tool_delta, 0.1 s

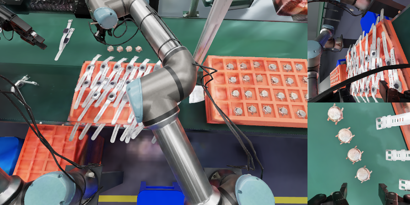R -260 668 664, -8 99 11, -44 6 -90, 59. L -455 497 470, 78 50 -38, -45 87 22, 53. Camera 755, 0 92 39, 100 0 0

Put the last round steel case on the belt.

R499500492500500500501 L500500500500500500499
